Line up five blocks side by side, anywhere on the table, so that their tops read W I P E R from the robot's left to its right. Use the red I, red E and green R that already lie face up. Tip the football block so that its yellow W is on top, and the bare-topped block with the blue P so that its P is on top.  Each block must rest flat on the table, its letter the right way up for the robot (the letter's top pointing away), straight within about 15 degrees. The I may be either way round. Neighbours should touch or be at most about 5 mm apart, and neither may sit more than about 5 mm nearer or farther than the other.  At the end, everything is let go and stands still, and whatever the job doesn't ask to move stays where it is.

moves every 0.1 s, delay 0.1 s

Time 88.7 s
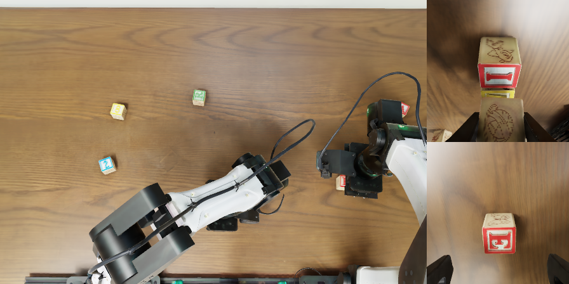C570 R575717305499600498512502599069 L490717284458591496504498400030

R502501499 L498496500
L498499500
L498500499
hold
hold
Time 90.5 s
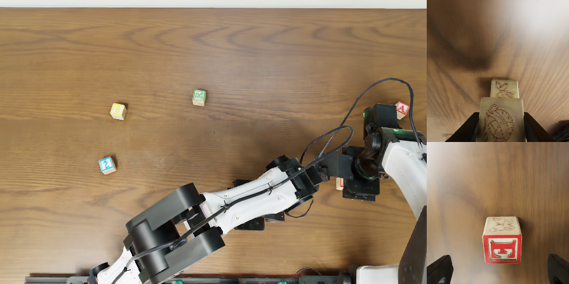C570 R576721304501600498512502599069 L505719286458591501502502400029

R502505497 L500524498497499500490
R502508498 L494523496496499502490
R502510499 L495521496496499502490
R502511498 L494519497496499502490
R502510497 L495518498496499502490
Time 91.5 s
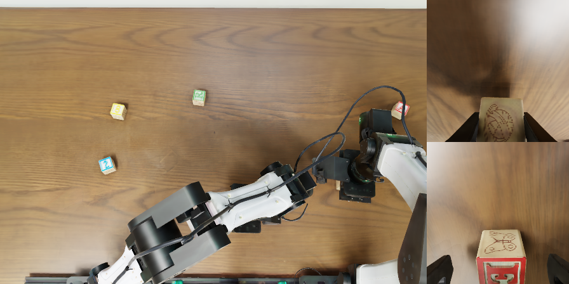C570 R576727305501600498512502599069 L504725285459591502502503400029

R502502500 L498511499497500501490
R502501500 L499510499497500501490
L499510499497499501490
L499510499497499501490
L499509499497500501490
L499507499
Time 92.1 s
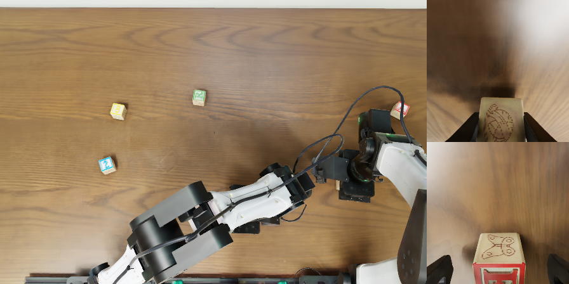C570 R576728305501600498512502599069 L503727285458591501502502400029

L499503500
hold
hold
hold
hold
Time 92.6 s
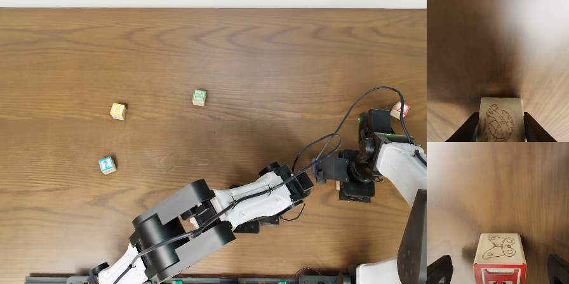C570 R576728305501600498511502599069 L503728285458591499502500400029

R500500500500500500460 L500500500500499500540
R500500500500500500460 L500500500500499500540
R500500500500500500471 L500500500500500500525
R500500500500500500489
R500500500500500500490
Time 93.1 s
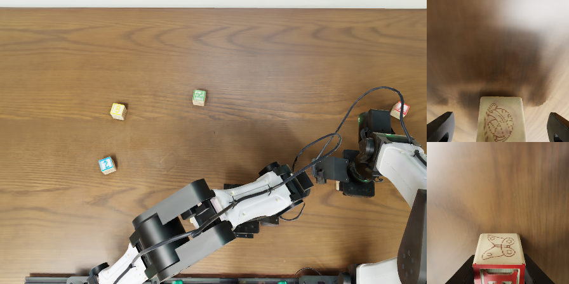C570 R576728305501600498511502599030 L503728285458591499502500400069

R500500500500500500491
R500500500500500500491
L502486502501498500500
L504471503501497499500
L506462511504491495500
L510458521509484489500
R500485502 L506462530512480486500
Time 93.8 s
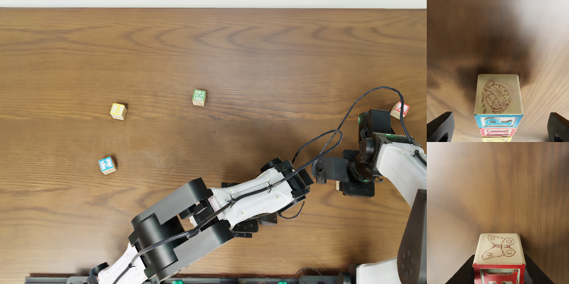C570 R576728305501600498511502599030 L501724285455589496506498400070

R499470505 L503467535513479486500
R500471509 L503476526510485489500
R490472515507499499490 L503482528510485489500
R478477507506498500490 L502483532511484488500
R468480499504498500490 L500483539512481487500
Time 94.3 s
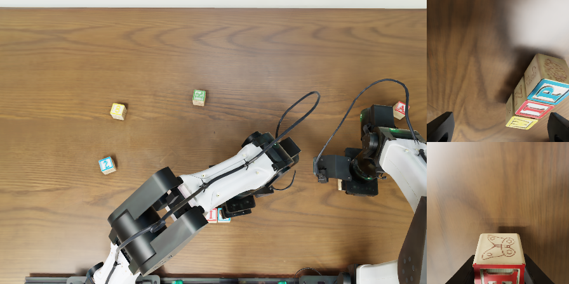C570 R575723304501600495509505599030 L499718295465594496528506404070

R464484496504500500490 L498482541512480488500
R464489491503501500490 L499483541512480488500
R465492486 L502482542513480487500
R465494484501503500490 L502482543513480487500
R464494485501503501490 L501481543512480488500
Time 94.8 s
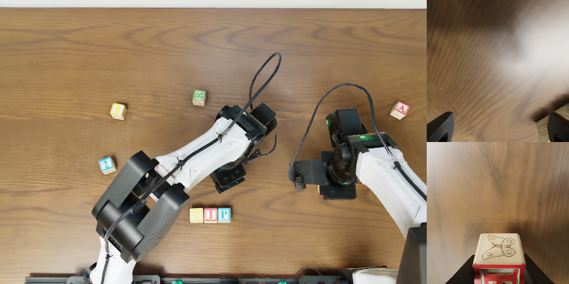C570 R561720301501600498503502600030 L495719310476597498553511416070

R464495486501503501490 L501481544512480488500
R465495487501503500490 L501483544512479488500
R464495487501503500490 L500486543512479489500
R464495487501503501490 L499488542511479489500
R465495487501504501490 L499490542510479490500
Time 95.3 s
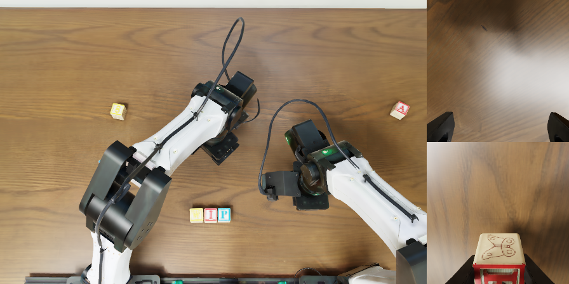C570 R546720296502600498499502600030 L492716326488599507574513434070

R464495488501504501490 L498492542509479490500
R463495490501503500490 L498492542509479490500
R462494492501503501490 L498492543510479490500
R459493495502503501490 L498491543510479490500
R460493495502503502490 L498491541509480490500
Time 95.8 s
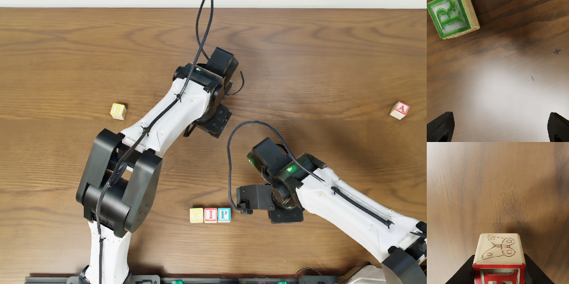C570 R533720289503600497496503600030 L490716341496599515590510457070

R470493498502504502490 L500491530507485492500
R474495499502504502490 L500491527507487493500
R474495500502503502490 L502490526507488493500
R474496499502502502490 L501490527507489494500
R475495501502502503490 L500491525506489494500
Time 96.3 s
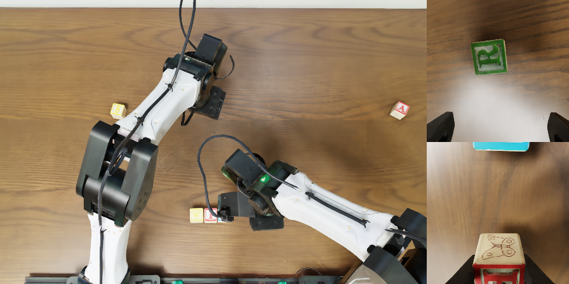C570 R523722285505600496496504600030 L488717352500597522597505476070

R480494503503502503490 L502491519505492496500
R482496504503502503490 L503492516504494496500
R484498504503502503490 L503493516504495497500
R484500504502502503490 L503494517505495497500
R485501503502501503490 L502495517505495497500
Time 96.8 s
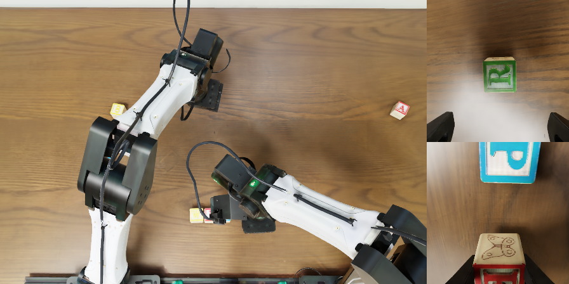C570 R520723285504600497497503600030 L487717355501597524598503483070

R486502502502501503490 L502495516505495497500
R488500502502501502490 L501494514504496497500
R491498501 L502492512504497498500
R492497500 L503491511504498498500
R492496501 L504490510504498498500
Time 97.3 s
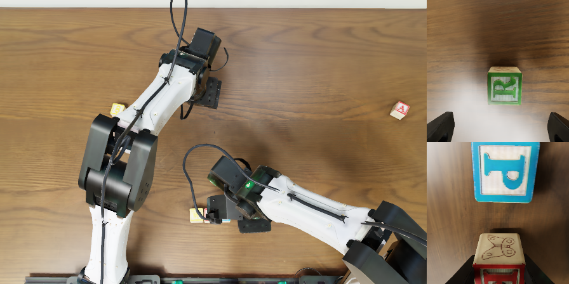C570 R519725285504600498497502600030 L487719357502597525599502486070

R492496501 L503490510504498498500
R492496502 L503491510503498498500
R493496502 L503492508503499499500
R494496503 L501495505
R496497503
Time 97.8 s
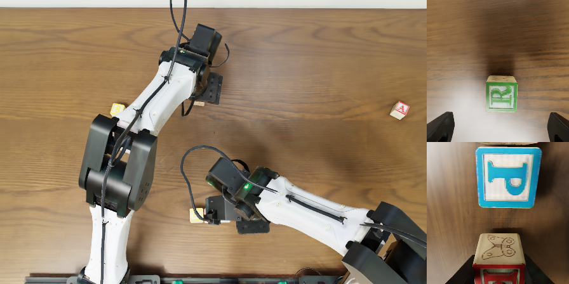C570 R517724285503600498497502600030 L487717359503596528599501487070

R497498502
R498499501
hold
hold
hold
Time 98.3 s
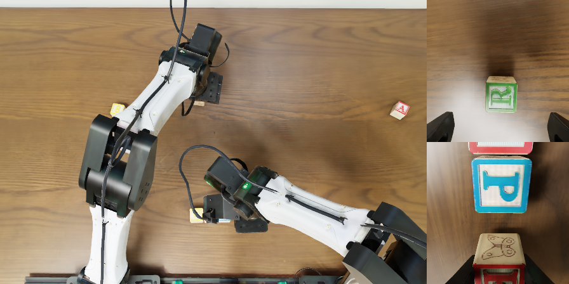C570 R517724285502600499498501600030 L488717360503596528599501487070

R494502501 L500508503500502500500
R488504501 L501515505
R486505500 L500520505499504500500
R491504500 L500516501498504501500
R495504500 L500513500499504500500
R497504500 L501511500499503500500
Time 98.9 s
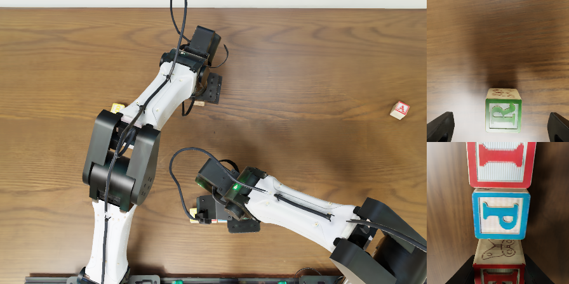C570 R512725286502600499497501600030 L487722362503596529599501487070

R497504500 L501512498
R498504500 L500515496497502501500
R498504500 L501513497
R498505500 L501512498
R498506500 L501512499
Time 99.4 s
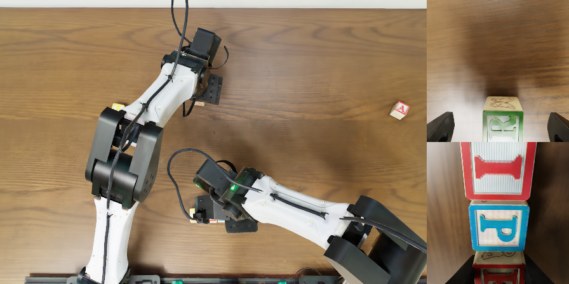C570 R511727286502600499497501600030 L488725363503596529599501486070

R498505499 L501510498
R499503499 L501507497
L501505497
L501504497
L500504497
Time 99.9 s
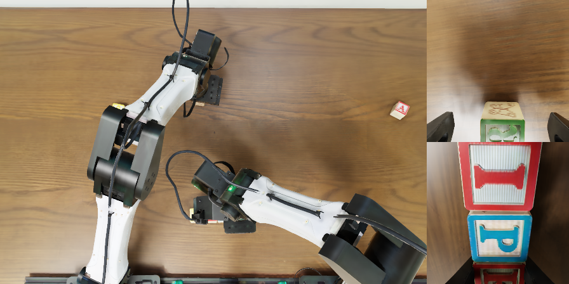C570 R511728286502600499498501600030 L488726363503596529599501486070

L501504497
L501504497
L501503497
L500503497
L500502498
L500502497
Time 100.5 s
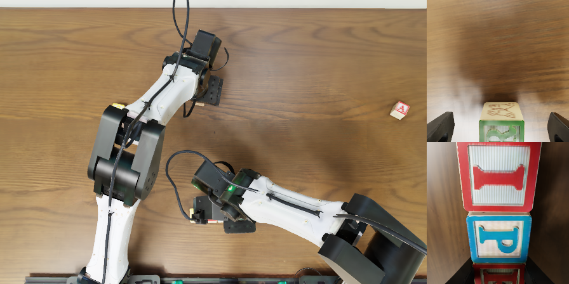C570 R511728286502600499498501600030 L488727363504596529599501485070

L500502497
L499502497
L499502497
L499502497
L500501498
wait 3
R501500500499500500540 L500500500500500500460
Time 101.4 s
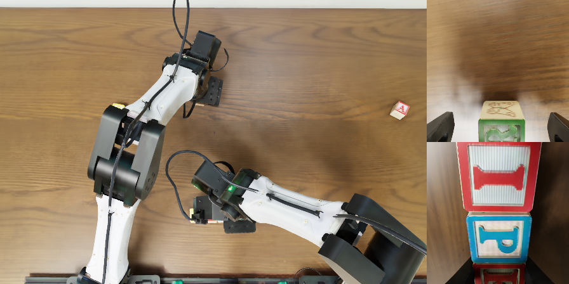C570 R511728286502600499498501600030 L488727363504596528599501485070

R501500500499500500540 L500500500500500500460
R500500500500500501524 L500500500500500500471
L500500500500500500489
L500500500500500500491
R502499500 L500500500500500500491
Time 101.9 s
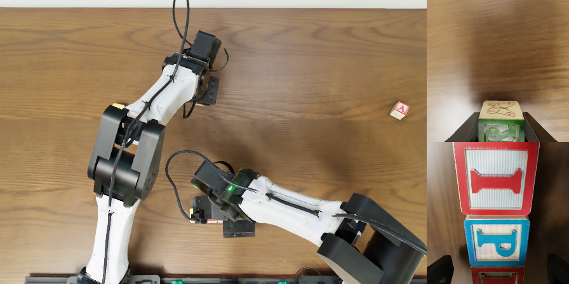C570 R511728286502600499498501600069 L488727363504596528599501485030

R502499499 L500500500500500500491
R500489501 L501487501
R498479502 L501474502
R500469507501502502500 L503461501501507499490
R501463512503505504500 L506451503505513498490
R509469514504507505500 L511450496507517497490
